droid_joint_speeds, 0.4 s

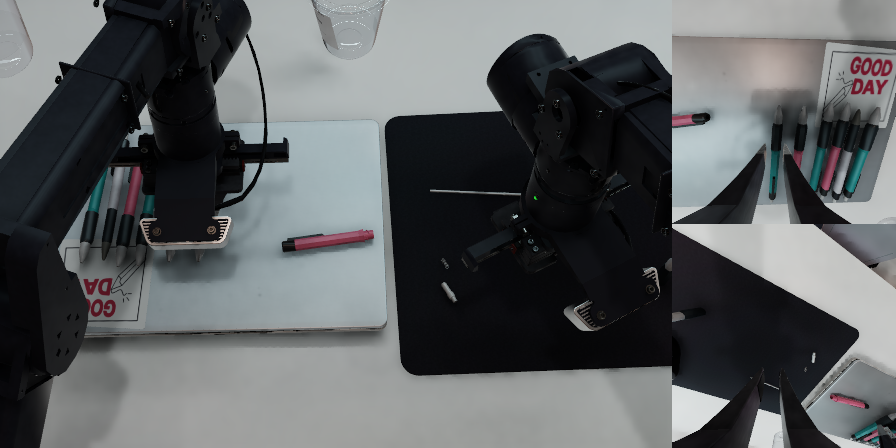R joints 22 109 93 -72 1 176, 340 -163 85, -1 -1 -100, -45 89 0, 17. L joints -21 140 134 -92 2 159, 412 145 48, -18 2 -98, -2 100 2, 19. Camera -3 4 849, 44 1 -90, -1 -100 -2

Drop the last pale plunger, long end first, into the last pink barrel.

[0.00, 0.00, 0.00, 0.00, 0.00, 0.00, 0.81, -0.20, -0.32, -0.51, 0.49, 0.14, -2.10, 0.79]
